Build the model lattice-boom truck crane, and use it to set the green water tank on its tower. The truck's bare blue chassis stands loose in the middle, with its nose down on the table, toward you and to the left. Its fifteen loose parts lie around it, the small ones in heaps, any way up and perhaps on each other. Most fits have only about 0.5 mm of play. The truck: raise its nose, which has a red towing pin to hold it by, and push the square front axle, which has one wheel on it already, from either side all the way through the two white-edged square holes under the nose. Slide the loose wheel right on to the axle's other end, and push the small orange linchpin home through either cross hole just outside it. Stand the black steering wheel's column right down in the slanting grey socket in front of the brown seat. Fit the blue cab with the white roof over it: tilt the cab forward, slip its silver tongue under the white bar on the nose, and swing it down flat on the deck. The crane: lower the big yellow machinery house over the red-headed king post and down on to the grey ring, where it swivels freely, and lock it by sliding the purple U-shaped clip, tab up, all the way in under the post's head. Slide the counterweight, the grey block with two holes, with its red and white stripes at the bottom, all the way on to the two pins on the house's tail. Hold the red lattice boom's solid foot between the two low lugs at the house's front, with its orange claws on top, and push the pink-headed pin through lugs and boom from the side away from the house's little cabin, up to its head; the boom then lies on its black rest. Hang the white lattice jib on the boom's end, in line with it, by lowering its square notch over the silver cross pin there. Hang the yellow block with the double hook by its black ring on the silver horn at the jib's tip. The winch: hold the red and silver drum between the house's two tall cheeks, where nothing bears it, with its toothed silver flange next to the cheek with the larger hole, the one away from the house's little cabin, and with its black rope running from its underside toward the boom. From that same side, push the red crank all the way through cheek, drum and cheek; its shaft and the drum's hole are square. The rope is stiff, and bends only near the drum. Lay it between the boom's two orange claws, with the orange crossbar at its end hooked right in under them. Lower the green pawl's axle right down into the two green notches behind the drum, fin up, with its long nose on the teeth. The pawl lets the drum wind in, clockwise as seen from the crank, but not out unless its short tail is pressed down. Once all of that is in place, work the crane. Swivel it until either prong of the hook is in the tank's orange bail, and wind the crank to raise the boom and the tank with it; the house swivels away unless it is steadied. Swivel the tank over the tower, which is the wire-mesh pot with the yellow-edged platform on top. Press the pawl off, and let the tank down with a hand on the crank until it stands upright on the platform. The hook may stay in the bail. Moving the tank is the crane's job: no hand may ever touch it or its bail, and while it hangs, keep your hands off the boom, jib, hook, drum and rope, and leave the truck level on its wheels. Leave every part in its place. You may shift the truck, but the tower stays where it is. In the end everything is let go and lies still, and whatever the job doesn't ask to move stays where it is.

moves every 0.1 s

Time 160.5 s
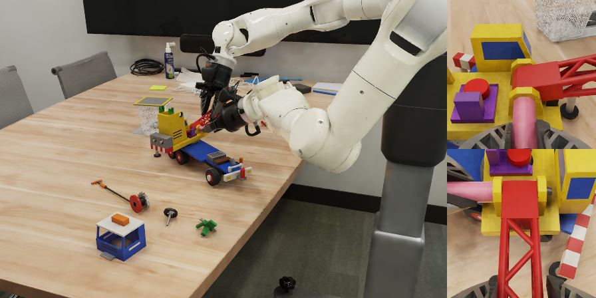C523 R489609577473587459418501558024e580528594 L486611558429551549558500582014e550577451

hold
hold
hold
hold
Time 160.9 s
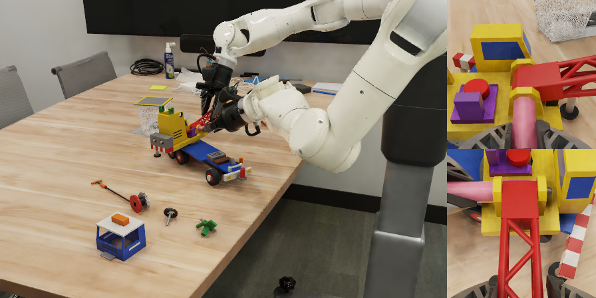C523 R489609577472587459419501558024e580528594 L486611558429551549558500582014e550577451

R500500500499500500514 L500500500501500501514
R500500500500500500508 L500500500501500501508
L500501499500500500505
L501502499
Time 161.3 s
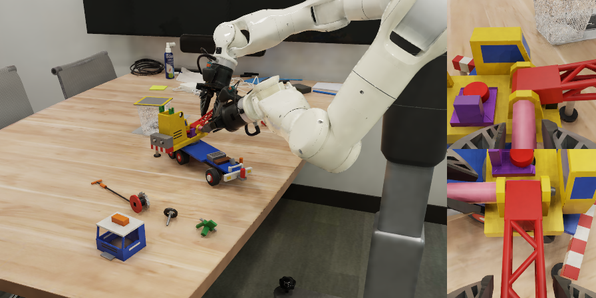C523 R489609576472587459418501558032e581528594 L486611558429550550558500582022e550577451

hold
hold
hold
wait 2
R504487506 L509493494
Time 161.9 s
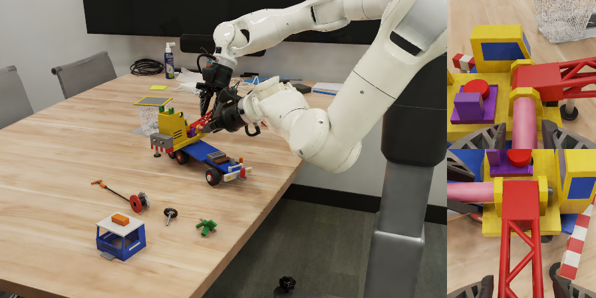C523 R489608577472587459419501558032e581527595 L486611557429550550557500582022e550578450

R508475512 L517487488
R511467519502500500500 L522485486
R513466521504499500500 L522484485
R518462531511497499500 L513490492
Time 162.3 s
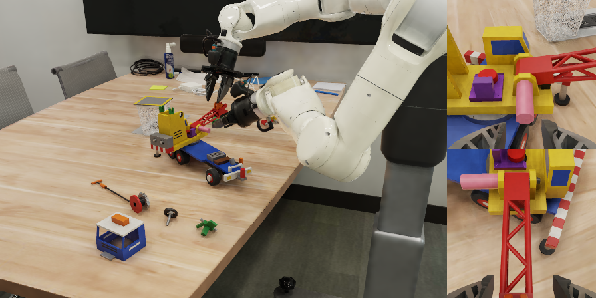C523 R493597584472588462418499558032e586522599 L494606552429550549557501582022e553579444

R522459541516496498500 L504497498
R523462545517496498500
R525469547518496498500e521484509
R528481551518496497509e521491508
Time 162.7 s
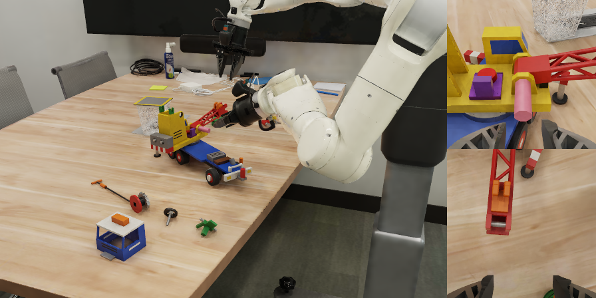C523 R504582606478597488415487550033e595512603 L495605552429550550558500582022e553580444

R527488552516496497509
R530495555516496496505
R531499556517496496500
R530507553517496495500
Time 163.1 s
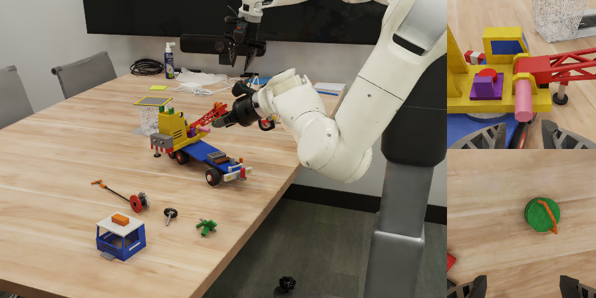C523 R514580627482598508411480542040e602509606 L495605552429550550558500582022e553580444

R528513550517496494500
R525527543516496494500
R522538538516496494500
R521550530515496492500
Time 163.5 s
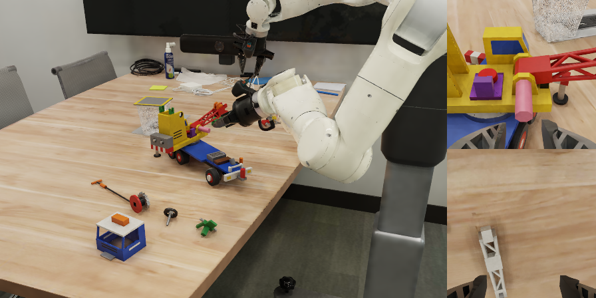C523 R525591648488593535407477530040e605512607 L495605552429550550558500582022e553580444

R519555526515497492500
R516551521513497492500e490526497
R514545519511497493500e490526497
R509535514509498496500
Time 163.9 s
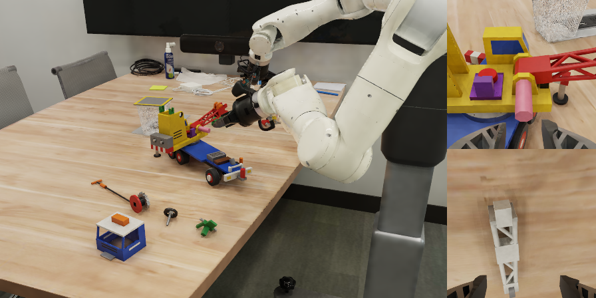C523 R530610658495585552405480522040e602521606 L495605552429550550558500582022e553580444

R509528511507499496500
R506519507505499497500
R504513504503499498500
R501506501
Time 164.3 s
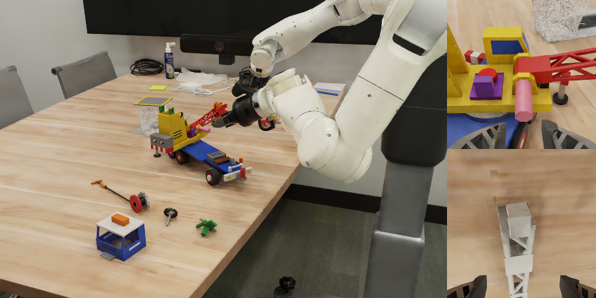C523 R532616661496582557404482520040e599525605 L495605552429550550558500582022e553580444

R501503500
hold
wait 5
R500510507
R499518512
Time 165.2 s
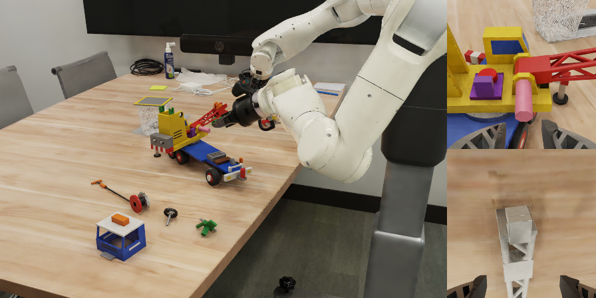C523 R532618662496582557403482519040e598526604 L495605552429550550558500582022e553580444

R501518513
R500514510
R500511509
R500510506
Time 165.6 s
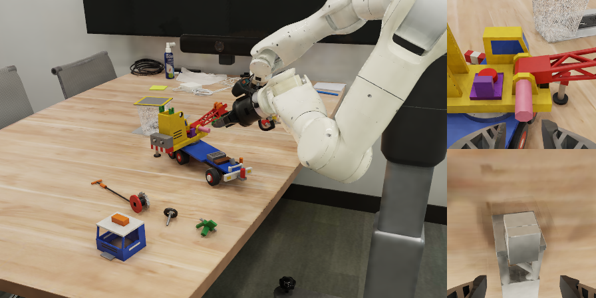C523 R532625667497582557403482519040e594531602 L495605552429550550558500582022e553580444

R500507504
R500505503
R500504503
R500504503
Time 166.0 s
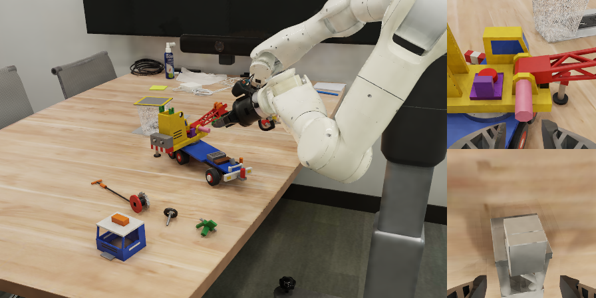C523 R532627668497582557403483519040e593533600 L495605552429550550558500582022e553580444

R499505503
R499504503
R500504502
R500503501
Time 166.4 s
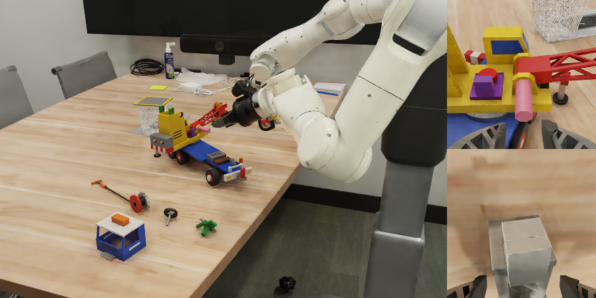C523 R532629670497582557403483519040e592534599 L495605552429550550558500582022e553580444

R499501500499500500473
R499500500499500500473
R499500500500500500484
R499500499500500500489
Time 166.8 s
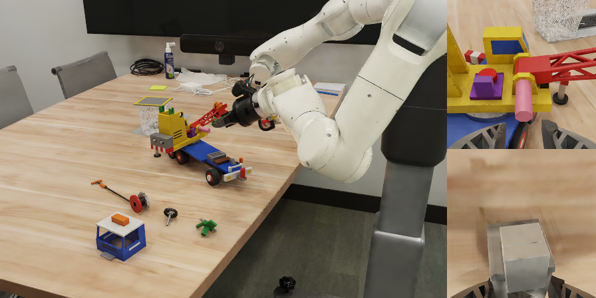C523 R532629670497582557403483519024e591535599 L495605552429550550558500582022e553580444

R500500499500500500489
R500500500500500500489
hold
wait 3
R503486497
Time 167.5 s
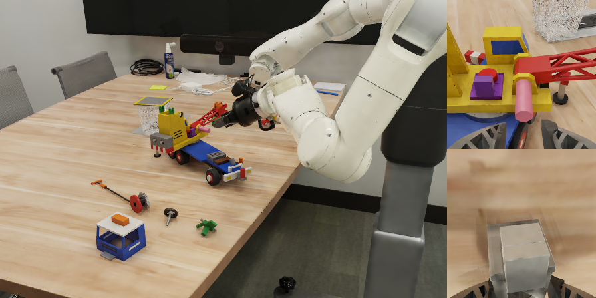C523 R532629669497582557403483519024e593533600 L495605552429550550558500582022e553580444

R506471495
R520467483
R533472469
R543486459
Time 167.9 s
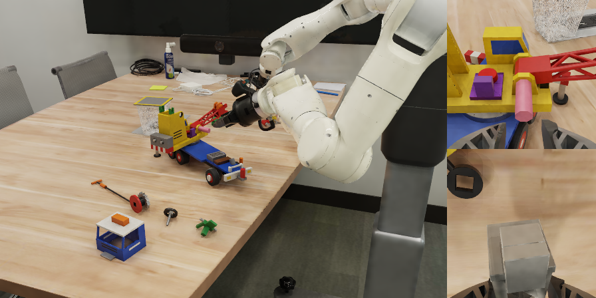C523 R543617661497582557404483520024e608523607 L495605552429550550558500582022e553580444

R543494456
R545508456
R543517458e538505500
R534523468e523509499
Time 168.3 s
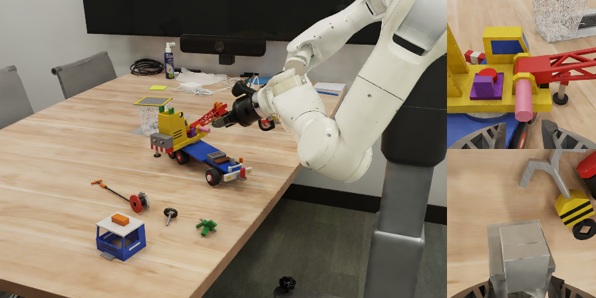C523 R560621645497582557403483519024e624522609 L495605552429550550558500582022e553580444

R524525477
R510518489
R505513496
R500508500
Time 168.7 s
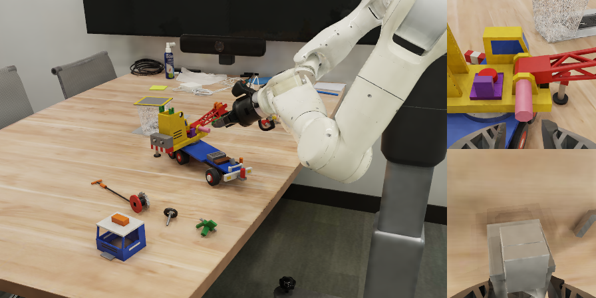C523 R564627641497582557403483519024e626524609 L495605552429550550558500582022e553580444

R500507500
R500505500
R500503499
hold
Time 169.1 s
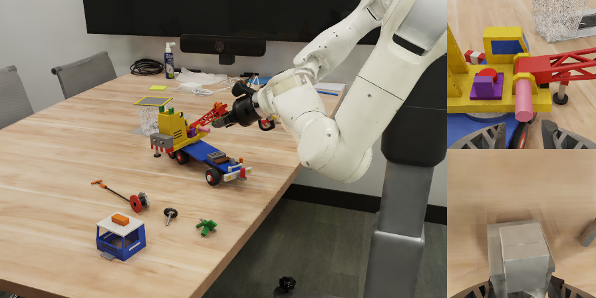C523 R564629641497582557403483519024e625524609 L495605552429550550558500582022e553580444

hold
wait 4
R500500500500501500514
R500500500500501500508
hold
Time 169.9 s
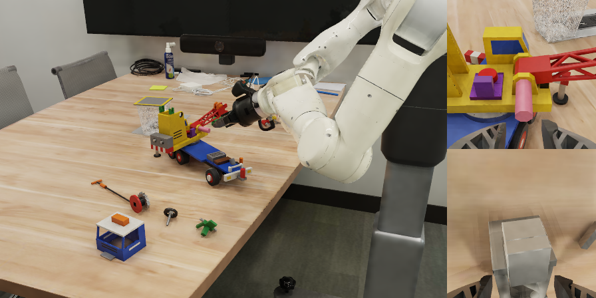C523 R564629641497582557403483520033e624524609 L495605552429550550558500582022e553580444

hold
hold
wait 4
R500490493499500500500
R501479486497499500500
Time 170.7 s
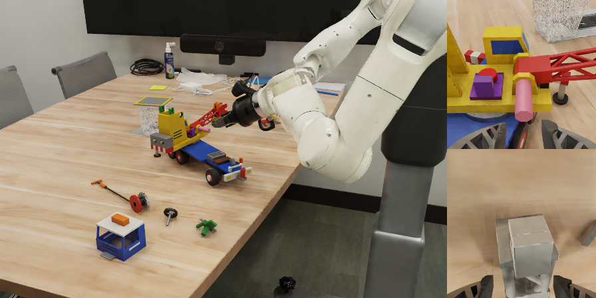C523 R565626639498583556403484520032e626523609 L495605552429550550558500582022e553580444

R499478492488498501500
R499484501479498502500
R500485512475500503500
R501486514473500502500
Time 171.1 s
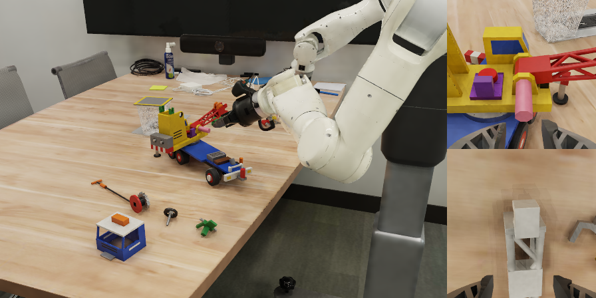C523 R565621637495597525403490520032e634520608 L495605552429550550558500582022e553580444

R501486516474501502500
R501487515475501502500
R500490513478500501507
R499491512481500501507
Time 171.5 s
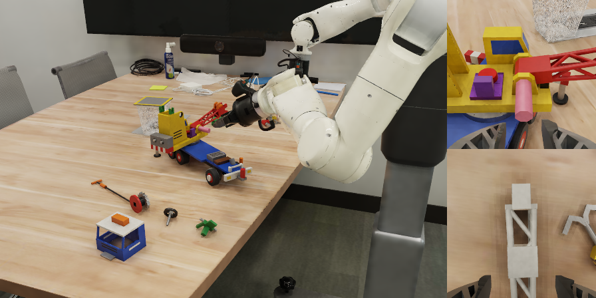C523 R565617640494599492402496522035e630519609 L495605552429550550558500582022e553580444

R500494509486500500500
R502496509489500500500
R501498505492500500500
R501499505496501500500
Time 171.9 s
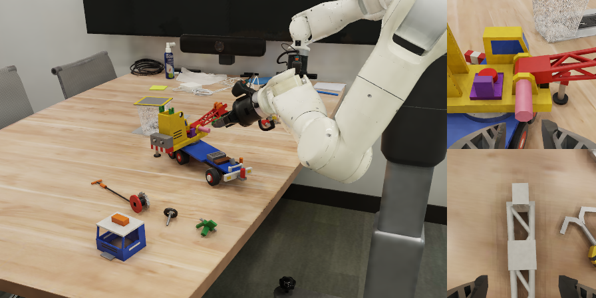C523 R565615643494596473402500522039e621522609 L495605552429550550558500582022e553580444

hold
hold
hold
hold
R498511495500499500500
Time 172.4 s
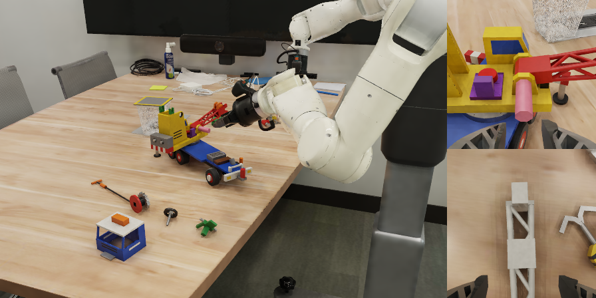C523 R565615643493596472402500522039e620522609 L495605552429550550558500582022e553580444

R497520492500498500500
R499523491
R500519495
R501515497
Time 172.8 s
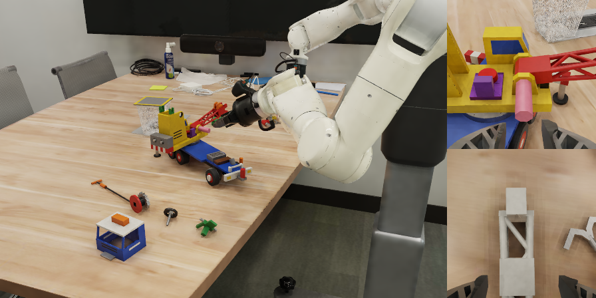C523 R564623640494596472402500520039e617525608 L495605552429550550558500582022e553580444

R501512497
R501508498500499499500
R501507499
R501506499
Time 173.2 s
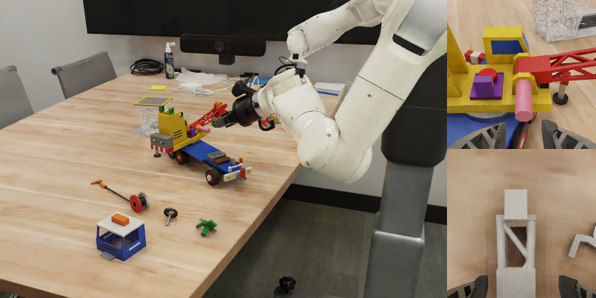C523 R564626639495596472402500519039e616526608 L495605552429550550558500582022e553580444

R502506499
R501506499
R501506499
R501506499
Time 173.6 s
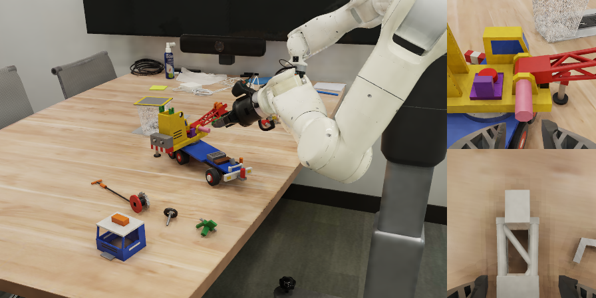C523 R564628639495596472402500519039e615527608 L495605552429550550558500582022e553580444

R501504500
R501502500500500500472
R501501501500500500472
R501501501500500500484
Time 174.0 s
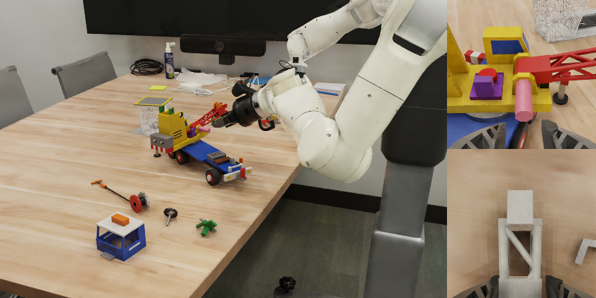C523 R564629639495596472402500519023e615527608 L495605552429550550558500582022e553580444

R501501501500500500489
R501500500500500500489
R501500500500500500489
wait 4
R496486498501501500490 L501499503500503500540
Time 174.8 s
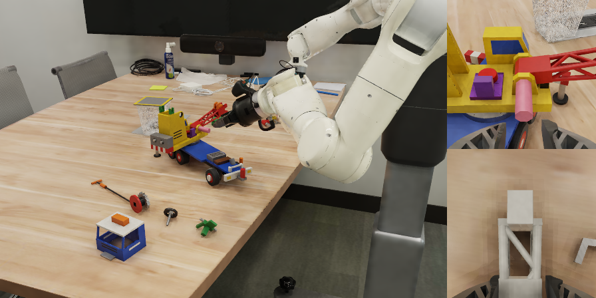C523 R564628638495596472402500519023e616526608 L495605552430550550558500581028e552579443

R492472495502502500490 L502499506501506501540
R470467484504505504490 L506498512504514503535
R452469474506507506490 L509497517506520504516
R444469467506507506490 L509497517506523505506
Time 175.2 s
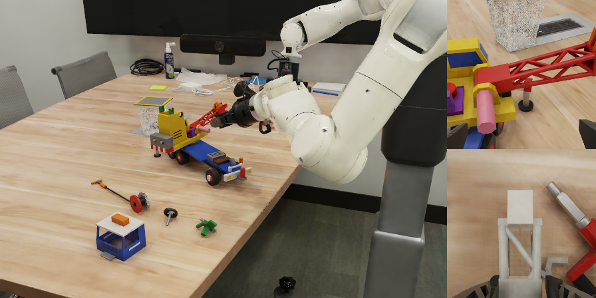C523 R552617631490597480404496529023e620521609 L498604558442543569575497566069e548576438

R444469468507508506490 L510497519507525505500
R444470467508508506490 L509499518506524505500
R443470465507508506490 L507499517506522505500
R443469466507507506490e478502498 L506500514505519504500
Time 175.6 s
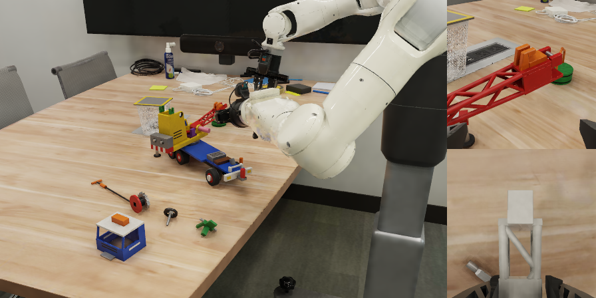C523 R531606619481598493410486541023e616519609 L503602566467532589593497535070e541571433

R444469467507507506490e473504497 L504501511504516504500
R445471465506508506490 L504500510503513503500e496497506
R447472467507508505490 L503501508503510502500e498499507
R460480476505505504490 L501499506503506501500
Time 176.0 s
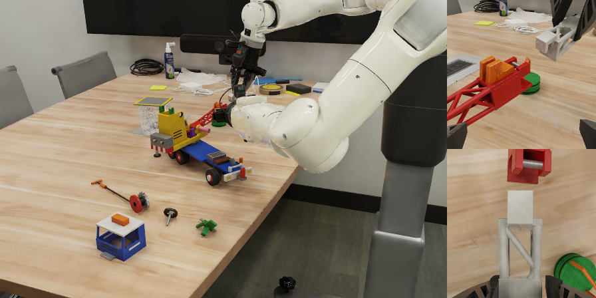C523 R513597607476597505417477550023e604519607 L505602570482526595598499519070e539569435

R472489483503503504490 L499501503501504501500
R488499496502503502490 L501500502
R495504497
R499504501
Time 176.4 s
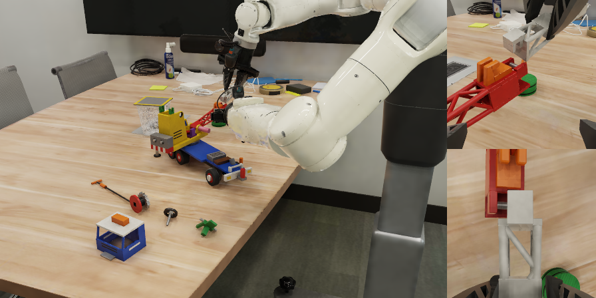C523 R506595603473596508419473551023e600519605 L505602571485525596599499516070e539568436

R498502500
R498500500
R498500500
R498499500
R498499500
R498498499
R498498499
R499499499
R499499500
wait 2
R500500498
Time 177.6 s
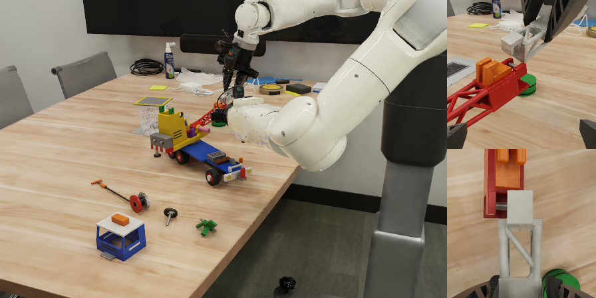C523 R506596603473596508419472552023e599520605 L505602571485525596599500515070e538568436

R501501496
R501501496500501500490
R501503499
R500504500
